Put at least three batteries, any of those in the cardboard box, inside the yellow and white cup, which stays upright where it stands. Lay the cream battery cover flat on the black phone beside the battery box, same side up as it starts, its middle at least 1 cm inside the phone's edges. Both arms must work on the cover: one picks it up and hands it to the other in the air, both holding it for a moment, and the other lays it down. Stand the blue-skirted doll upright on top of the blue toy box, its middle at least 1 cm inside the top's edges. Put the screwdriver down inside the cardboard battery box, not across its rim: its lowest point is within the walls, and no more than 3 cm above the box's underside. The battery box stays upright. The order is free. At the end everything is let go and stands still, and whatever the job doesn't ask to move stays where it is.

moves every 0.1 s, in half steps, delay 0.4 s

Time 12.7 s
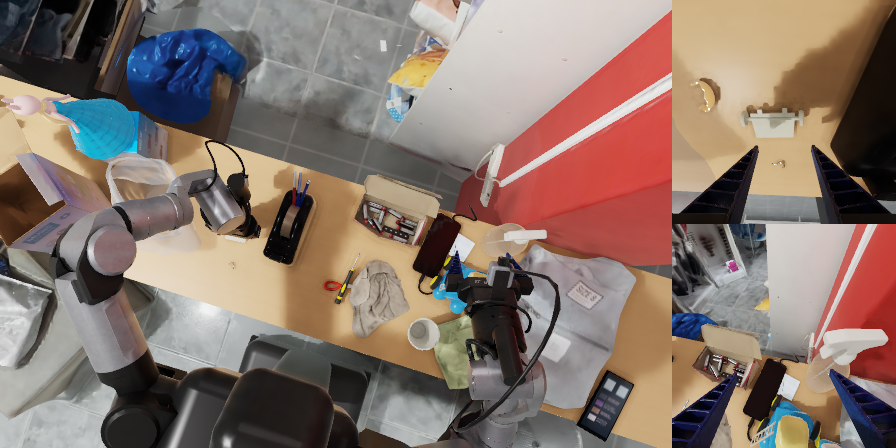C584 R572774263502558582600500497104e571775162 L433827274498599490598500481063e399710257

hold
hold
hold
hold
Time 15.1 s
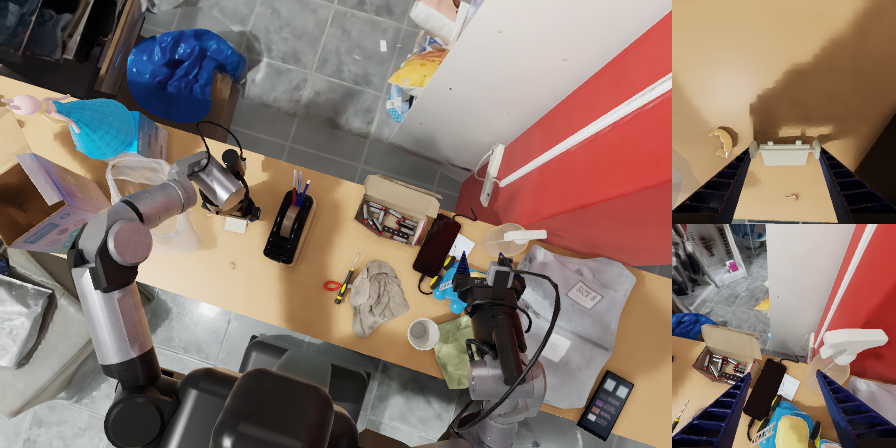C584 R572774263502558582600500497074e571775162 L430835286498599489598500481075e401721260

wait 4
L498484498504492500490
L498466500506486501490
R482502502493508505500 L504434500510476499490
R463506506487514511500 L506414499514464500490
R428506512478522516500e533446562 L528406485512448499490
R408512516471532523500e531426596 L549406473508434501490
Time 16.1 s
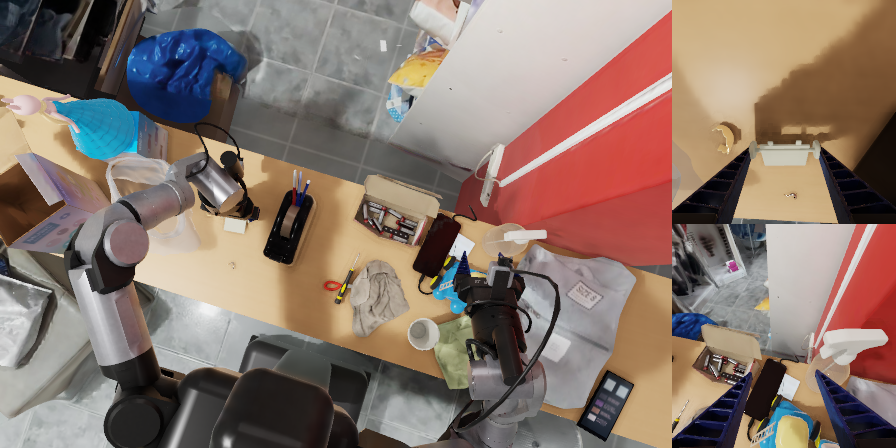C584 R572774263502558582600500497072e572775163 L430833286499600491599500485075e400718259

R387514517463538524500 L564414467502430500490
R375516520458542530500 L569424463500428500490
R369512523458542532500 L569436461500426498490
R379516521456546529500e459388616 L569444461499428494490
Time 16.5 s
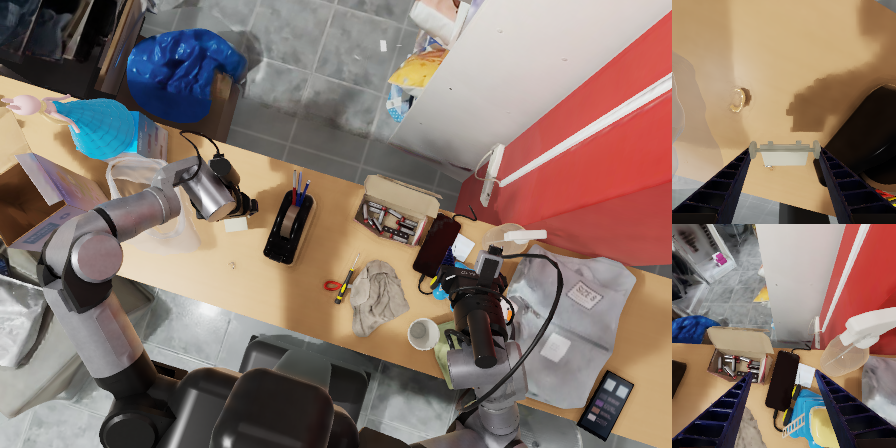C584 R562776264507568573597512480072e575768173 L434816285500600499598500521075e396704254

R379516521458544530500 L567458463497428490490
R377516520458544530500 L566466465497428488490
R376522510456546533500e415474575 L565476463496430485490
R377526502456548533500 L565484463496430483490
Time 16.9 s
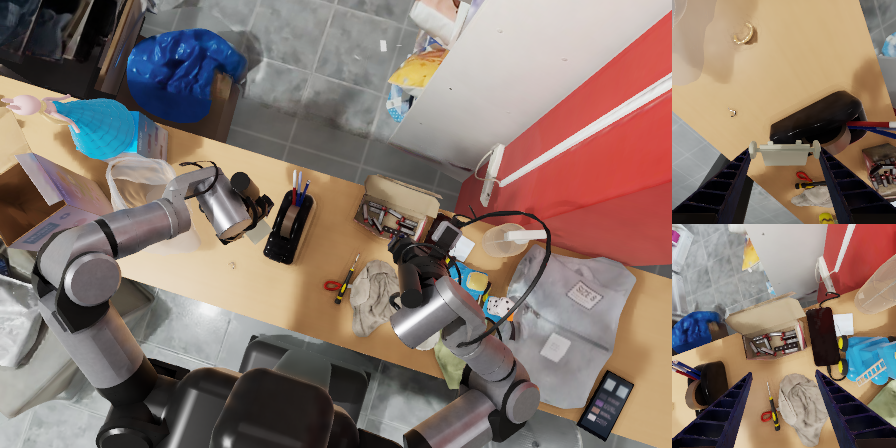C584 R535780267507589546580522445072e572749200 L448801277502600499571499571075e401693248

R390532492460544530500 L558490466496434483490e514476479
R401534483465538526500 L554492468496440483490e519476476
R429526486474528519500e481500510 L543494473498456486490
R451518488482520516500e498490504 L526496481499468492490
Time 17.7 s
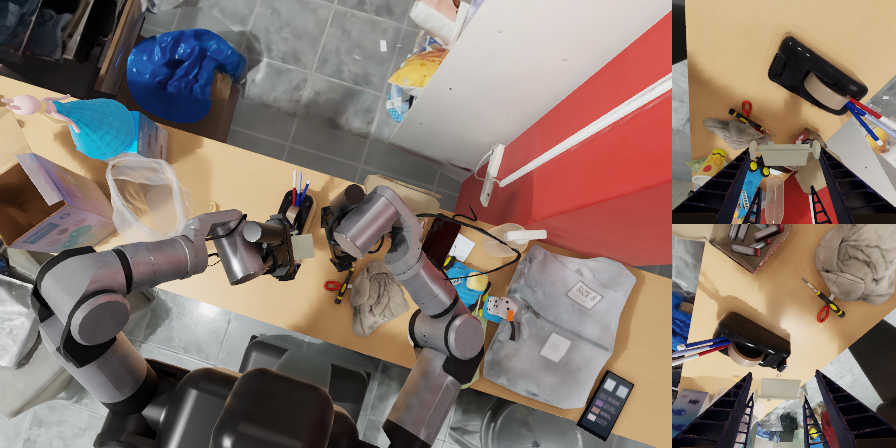C584 R490790267478597496528503404072e547743223 L473793264523597505483499599075e410681239

hold
R490504497
R481508494
R469510490
R467510490e495480506
R467510490e497474506
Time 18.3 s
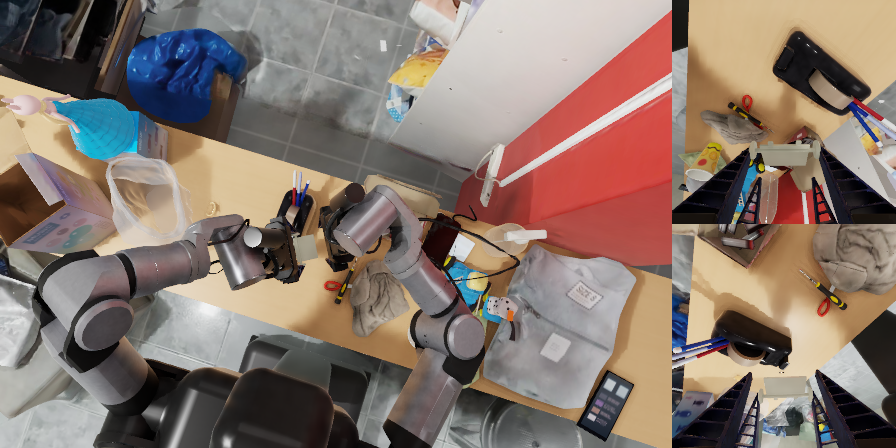C584 R488791266476597495523500403072e547742223 L474793263524597506477500597075e411679237

R479510494
R487506494
R492500497
hold
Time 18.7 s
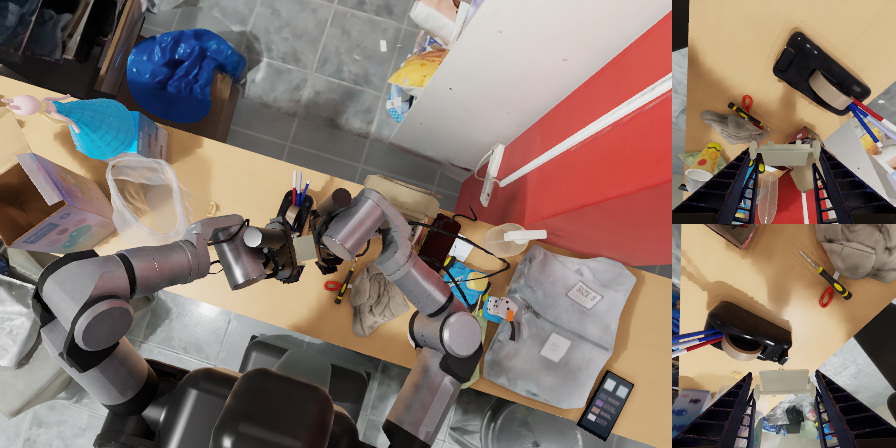C584 R482793265475597494523500403072e546741224 L474793263524597506477500597075e411679237

hold
R498500500500500500460
R498500500500500500460
R498500500500500500460
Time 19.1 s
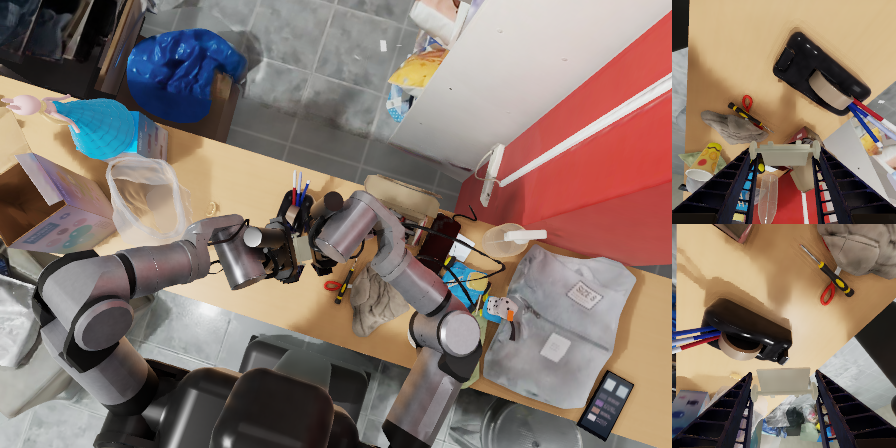C584 R480794264476597495523500403072e545740224 L474793263524597506477500597075e411679237

R498500500500500500460
R498498500500500500460
R498498500500500500460
hold
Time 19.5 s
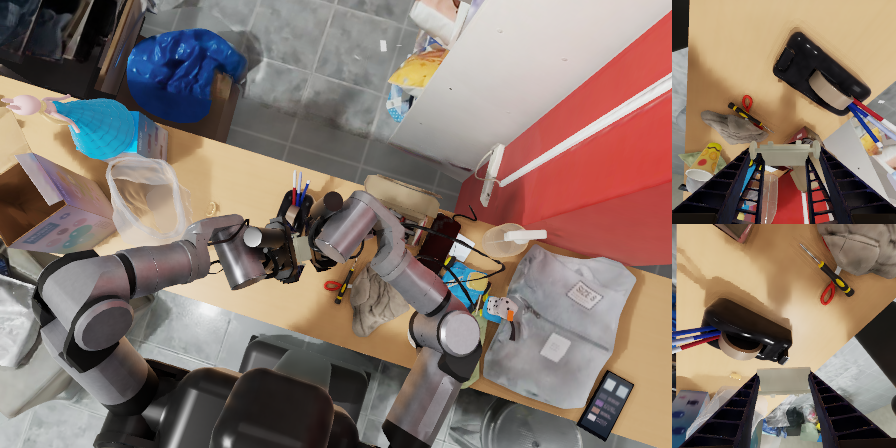C584 R480794264476597495522500403054e545740224 L474793263524597506477500597075e411679237

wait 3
L500500500500500500518
L500500500500500500518
L500500500500500500515
hold
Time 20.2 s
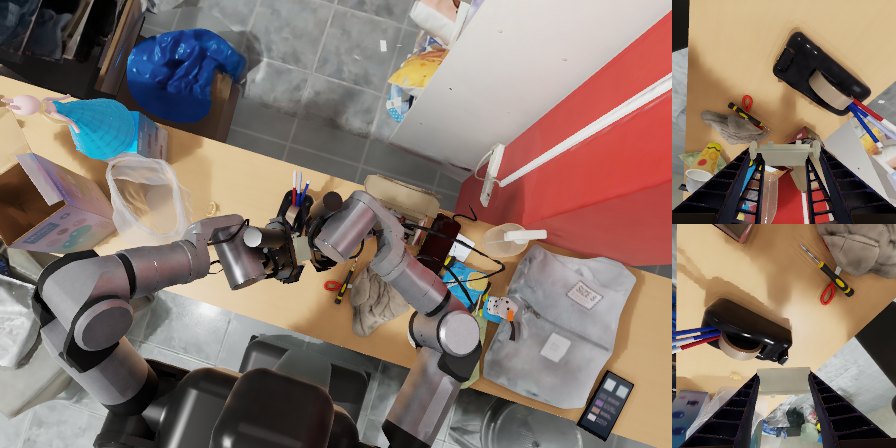C584 R480794264476597495522500403054e545740224 L474793263524597506477500597075e411679237

hold
hold
hold
hold
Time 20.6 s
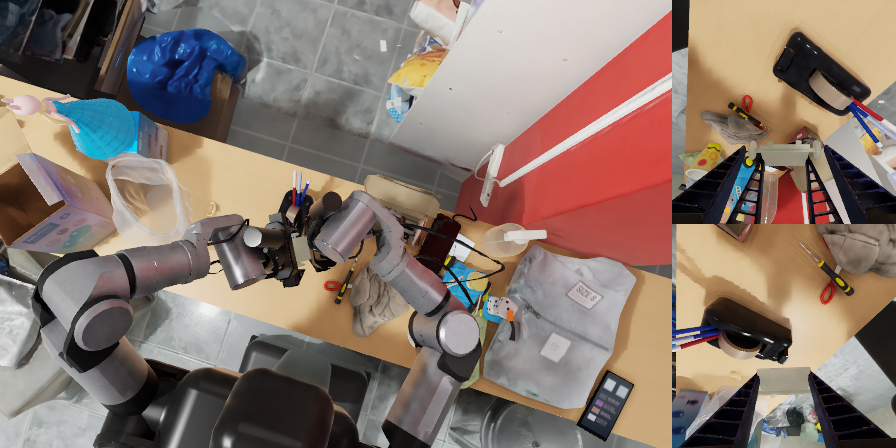C584 R480794264476597495522500403054e545740225 L474793263524597506477500597092e411679237

hold
L486492496
L471484493
R518502504 L447474492500502500500
R535502508 L429466490500504502500
R563500511500482498490e525474491 L411460504499516506500
R579500511502462496490e523466493 L399458519501526508500
R581500513509446493490 L410460530501524506500
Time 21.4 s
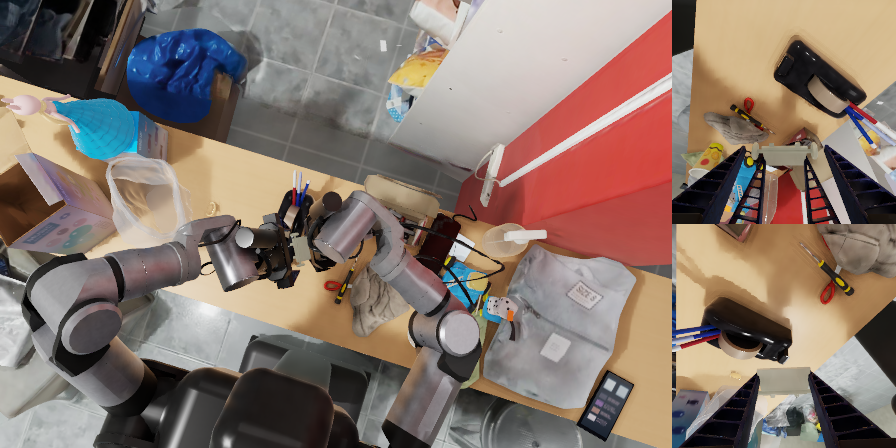C584 R480794264476597495522500403054e545740225 L471792262524597506476500597092e408679236

R572500502509432491490 L424466530499522506500
R566500501509430491490 L445476526500516504500
R566500501509430491490 L459482522500512502500
R566500501507428491490e506468499 L479490512502506500500
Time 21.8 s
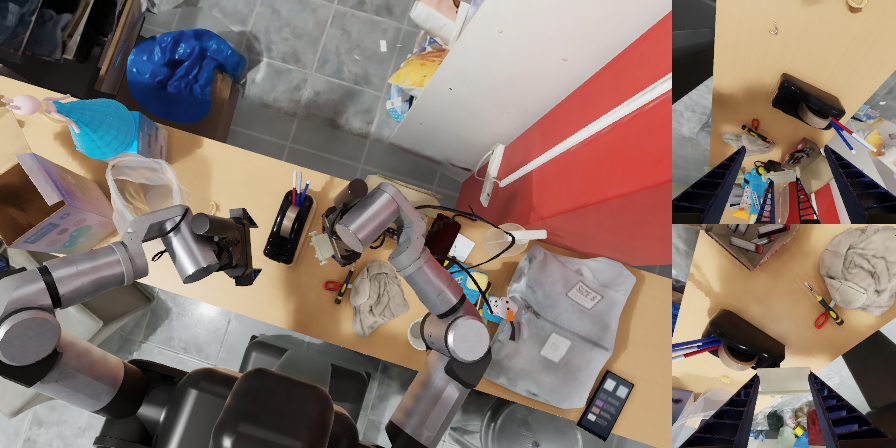C584 R493794266478597492543502410054e549736223 L450783263520598502491500600092e386681231

R568502502507428491490e509464495 L495496506
R574506504507428491490
R574510500503426492490
R576514501501426494490
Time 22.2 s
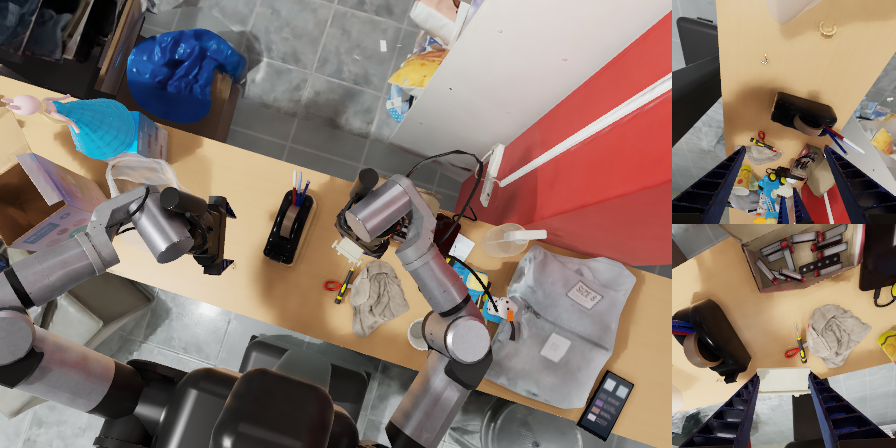C584 R507795266489599490585504447054e549733223 L439779268517598499502500600092e378685229

R580518501499428494490
R587526500495428493490e515486492
R588530502491428493490e513486491
R596536505489430491490
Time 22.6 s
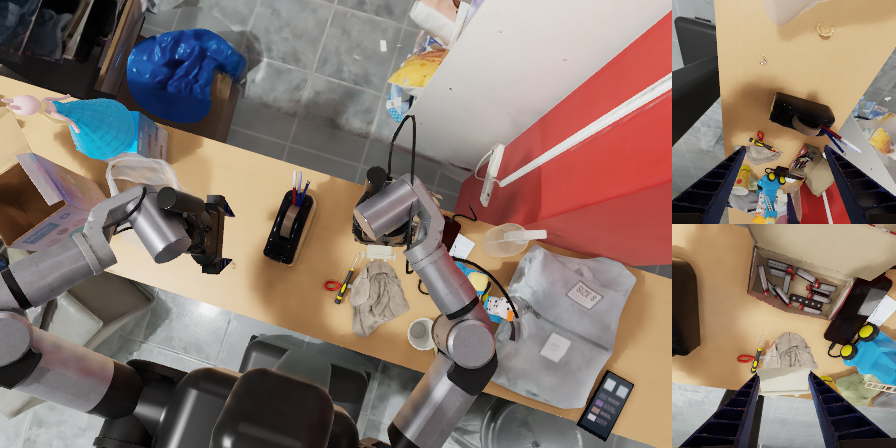C584 R522796267499600491600501502054e551729222 L439778268518598500502500600092e377685229

R592544504489430491490
R576560501489440491490
R559570499489450491490
R530578497491466491490
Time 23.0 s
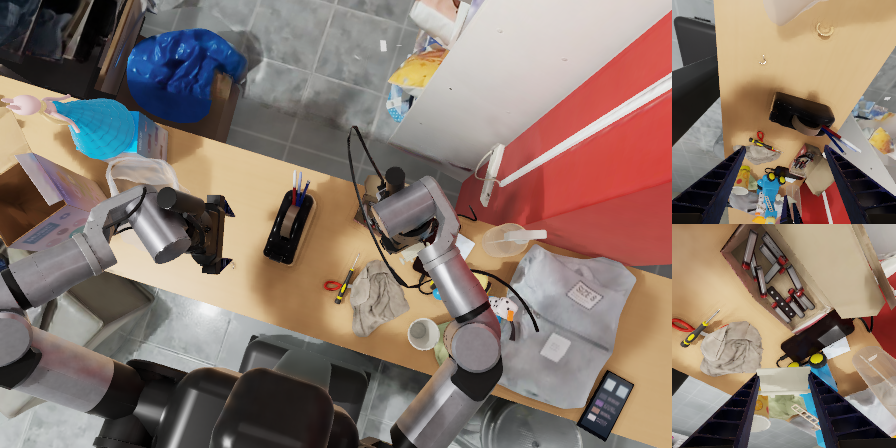C584 R540802268509599489583499556054e555728220 L439778268518598500502500600092e377685229

R510578497493480491490
R500564496495488493490
R502548496497492494490
R502524498
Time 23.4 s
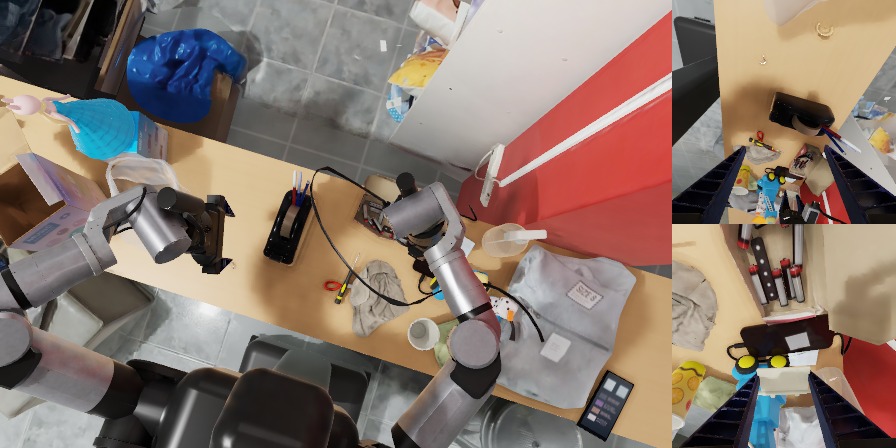C584 R554814269521597488552499585054e555733220 L439778268518598500502499600092e377685229

R500508498
hold
hold
hold
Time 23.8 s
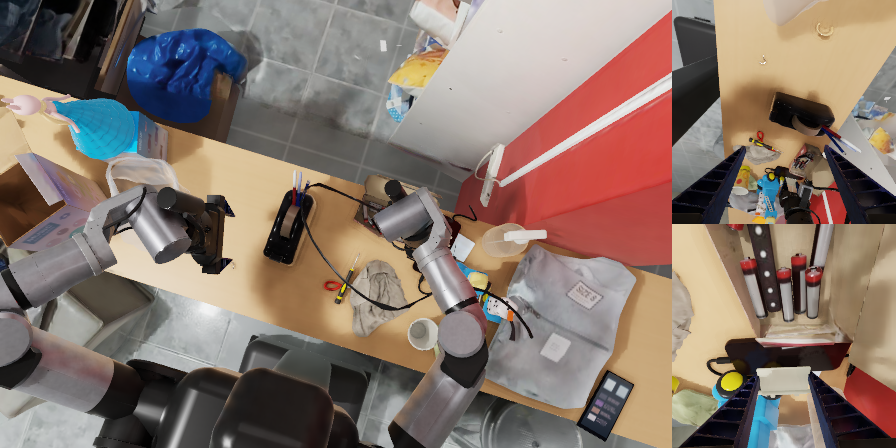C584 R555826269526596488545499590054e552739221 L439778268518598500502499600092e377685229

R498512500
R500522500
R500528496
R500528498
R500516498
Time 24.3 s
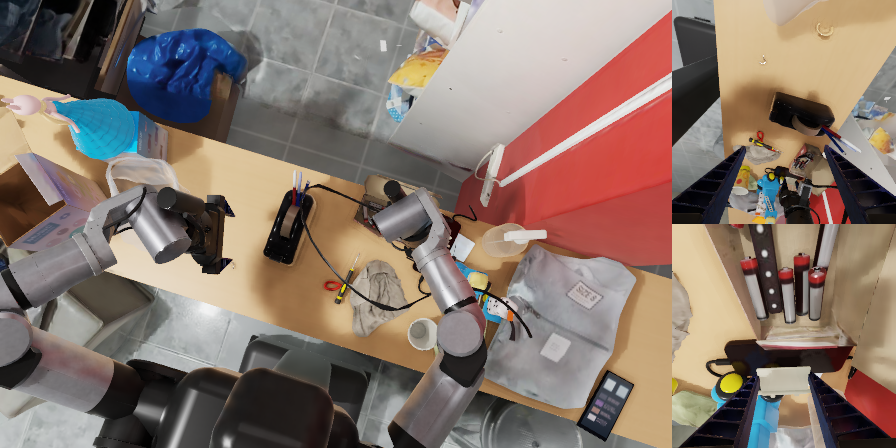C584 R555827269526596488544499590054e552740221 L439778268518598500502499600092e377685229

R502504498
hold
hold
R502500500500502500514
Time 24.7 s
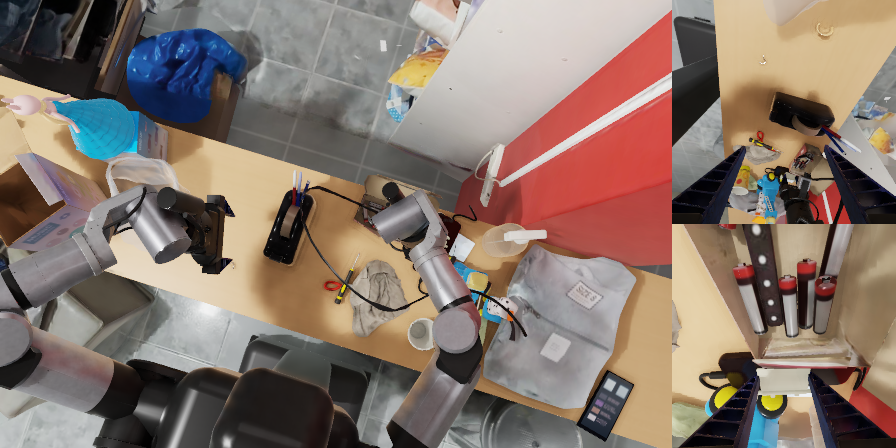C584 R555832269526596488544499590054e551743221 L439778268518598500502499600092e377685229

R502500500500502500511
R498500498498500500508
R496502498
R498500500
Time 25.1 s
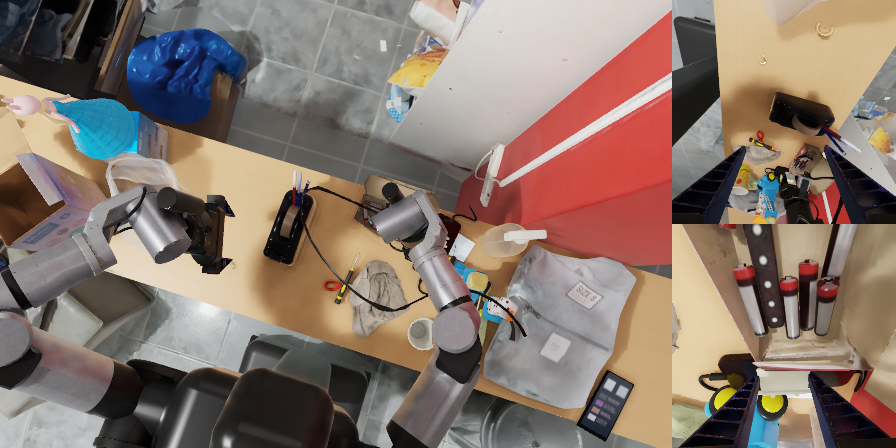C584 R555832269526596488544499590054e550743221 L439778268518598500502499600092e377685229

hold
hold
hold
R498484498
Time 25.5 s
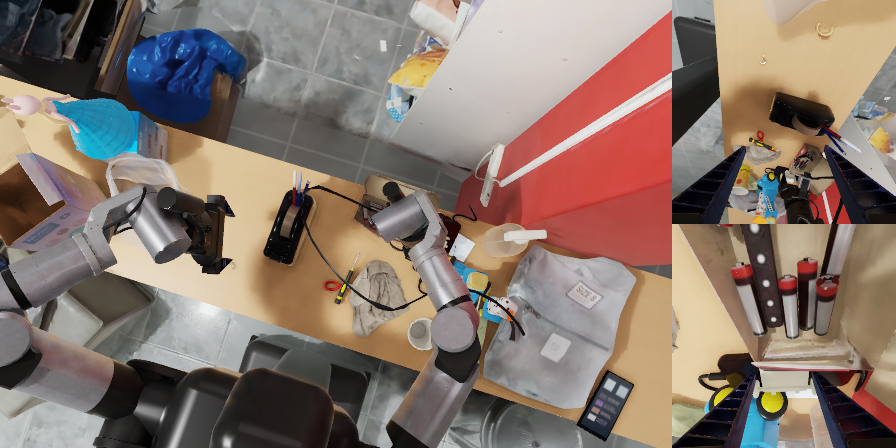C584 R555832269527596487545500590063e550743222 L439778268518598500502499600092e377685229

R498466496
R498440496502500502500
R494422495
R465432526517494510500
R433452555530488521500
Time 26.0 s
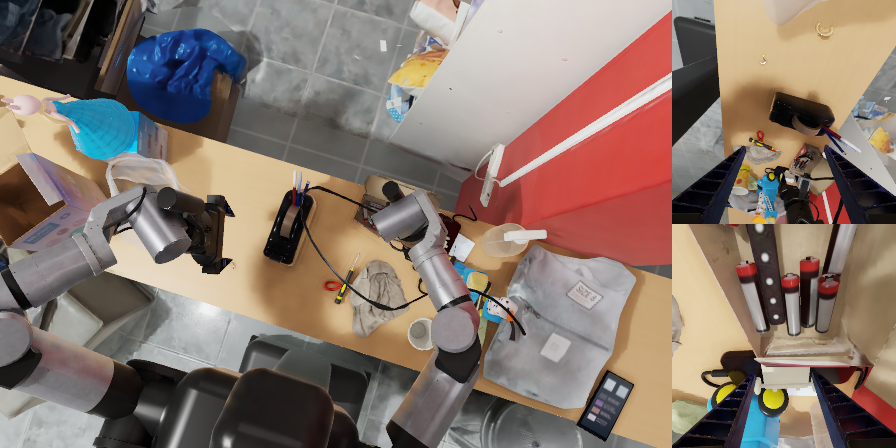C584 R555830268527595486544500590063e551742221 L439778268518598500502499600092e377685229

R429480560530484523500
R435502557528486521500
R451510541520490516500
R467506528515494512500
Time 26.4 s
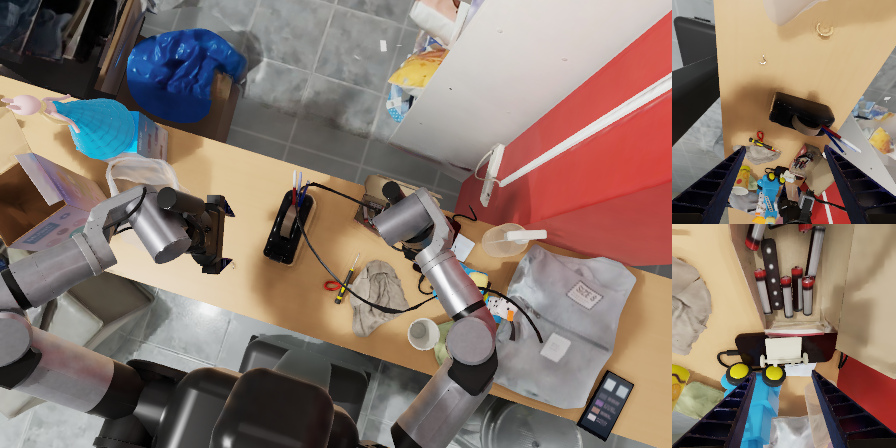C584 R552818270524597491543497590063e555735220 L439778268518598500502499600092e377685229

R486502515507498507500
hold
hold
hold
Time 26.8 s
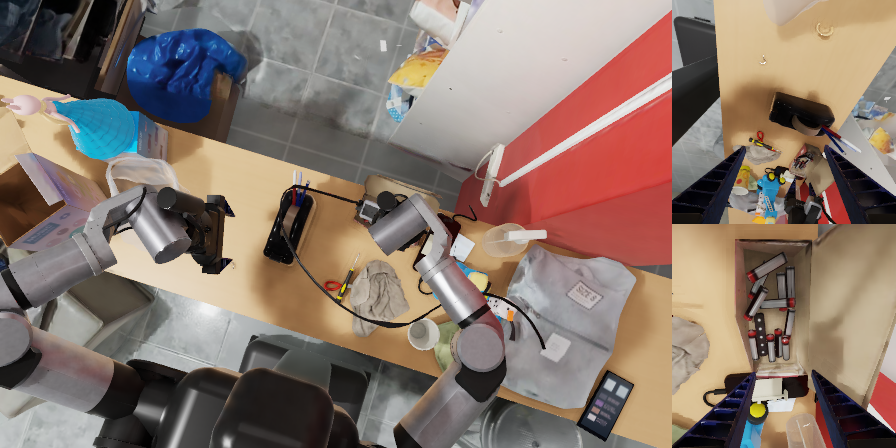C584 R538817282507599514535485592063e558734217 L439778268518598500502499600092e377685229

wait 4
R500500500500500500460
R500500500500500500460
R500500500500500500471
R500500500500500500490
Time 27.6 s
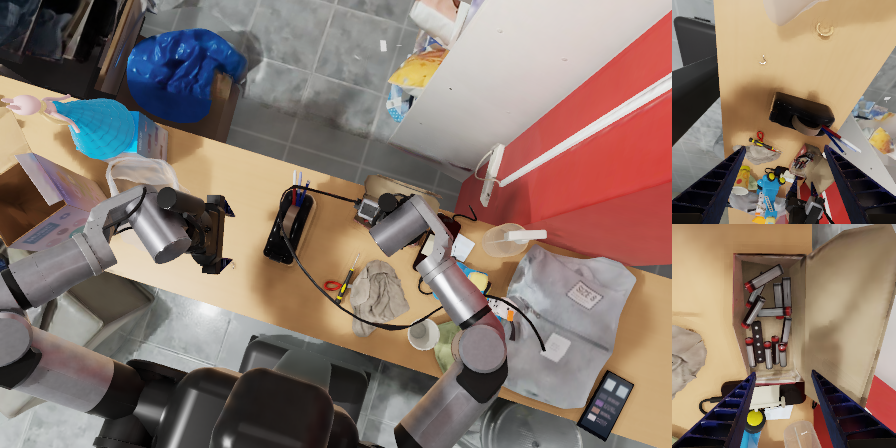C584 R537817283505599516535484592063e559735217 L439778268518598500502499600092e377685229

hold
hold
hold
hold
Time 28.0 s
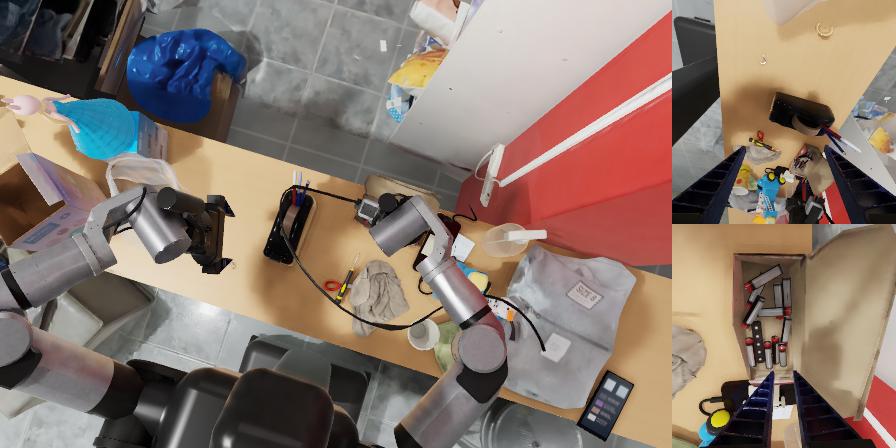C584 R537817283505599516535484592023e559735217 L439778268518598500502499600092e377685229

R500516502
R500530504
R500546504
R500552504
R502546502
R502536502
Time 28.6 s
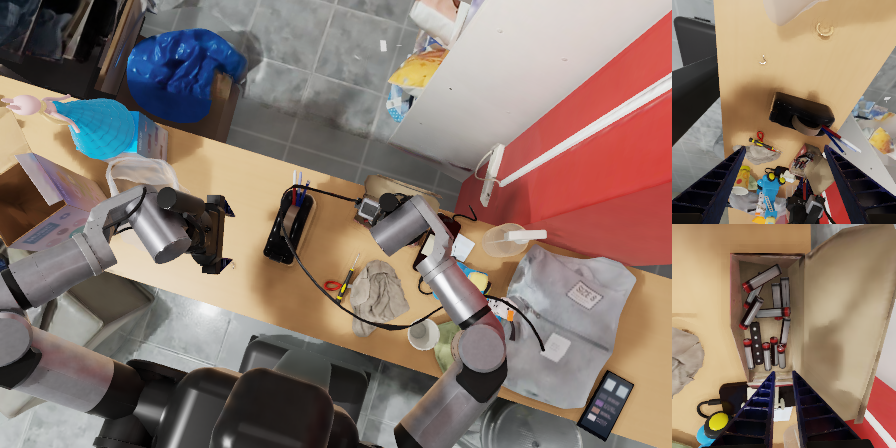C584 R537819284505599516535483592021e559736217 L439778268518598500502499600092e377685229

R502528504
R500526502
R500514502
R498506500
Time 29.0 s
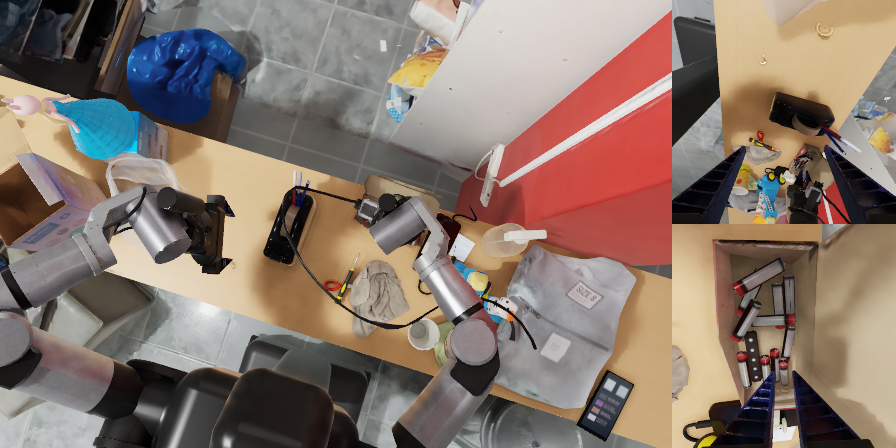C584 R537827285505599516535484592021e557740218 L439778268518598500502499600092e377685229

hold
hold
hold
hold
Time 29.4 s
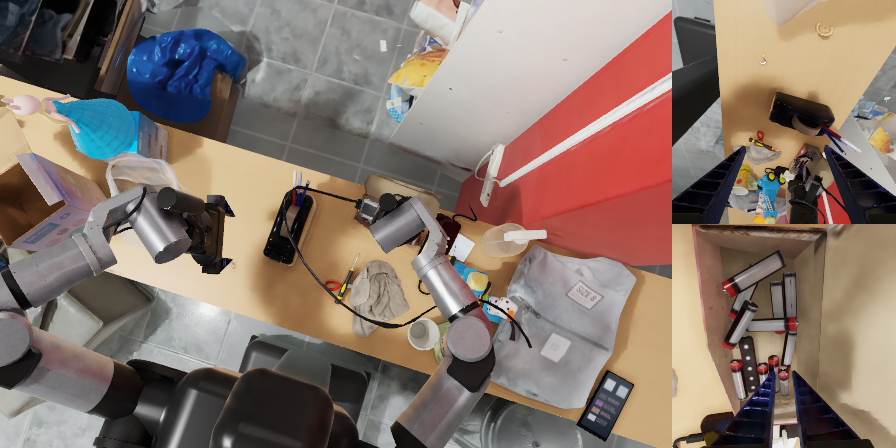C584 R538832285505599516535484592021e556742218 L439778268518598500502499600092e377685229

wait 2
R500500500500500500479
R500500500500500500479
R500500500500500500489
R500500500500502500489
R500500500500502500489
hold
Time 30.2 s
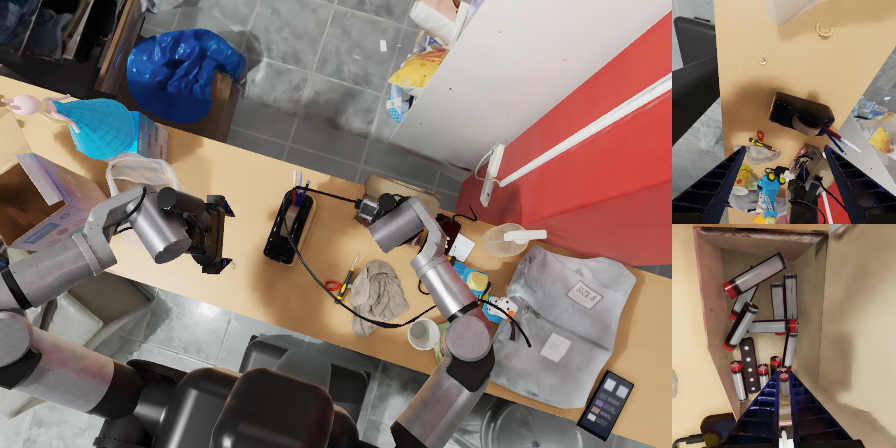C584 R537832285505599516535484592012e555743219 L439778268518598500502499600092e377685229

hold
R498480498
R494460497
R490424499
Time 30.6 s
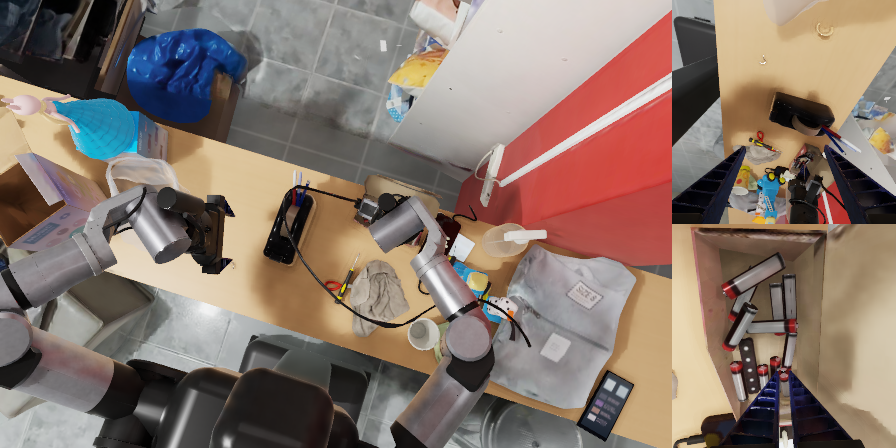C584 R537832285505599516536484592012e555742219 L439778268518598500502499600092e377685229

R486402498
R491392473504506504490
R496396443505514509490
R508428408504522515490
R513458383506526521490e592488400
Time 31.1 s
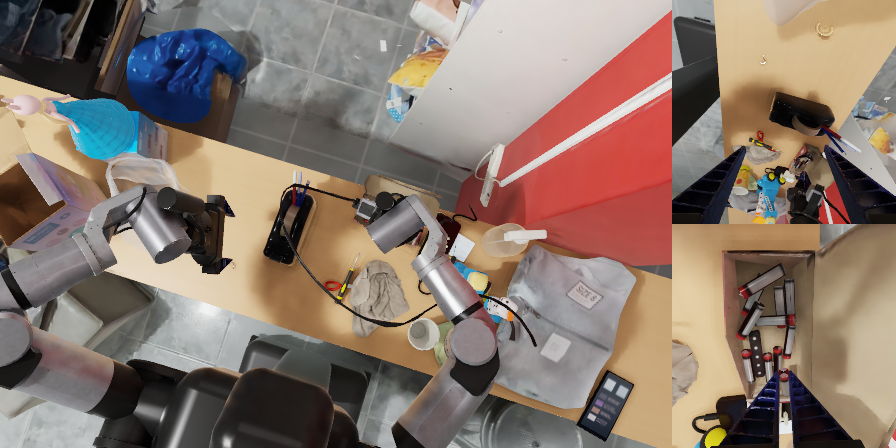C584 R536821284505599515536484592012e558737217 L439778268518598500502499600092e377685229

R521476370504530521490e588494379
R517474369506530521490
R517478371506530521490
R519484369504530521490
